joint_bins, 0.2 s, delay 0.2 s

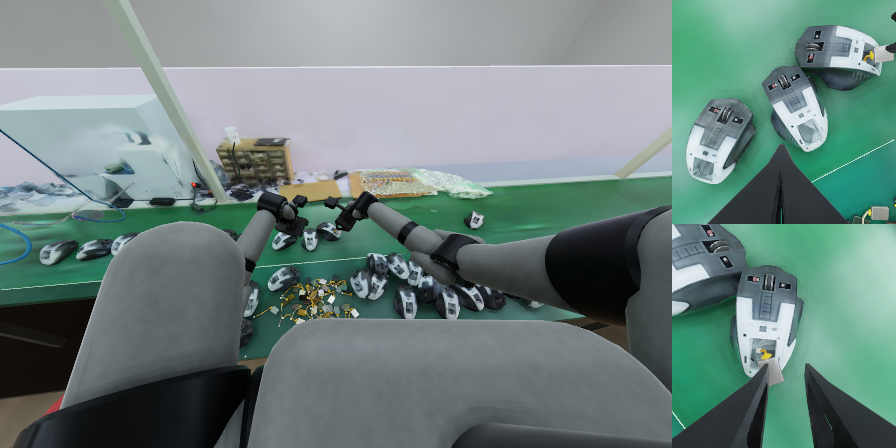R joints -30 0 -37 -67 -15 46 -39, 616 43 61, 30 38 -87, 88 -46 10, 29. L joints -7 27 -9 -114 17 80 -13, 548 200 98, 42 -16 -89, -35 -94 1, 0. Torso joints 663. Base. Camera 64 61 637, 70 0 -72, 1 -100 1

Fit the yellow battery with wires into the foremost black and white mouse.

120 130 116 133 119 120 116 86 128 128 128 128 128 128 128 0 128 128 128 128
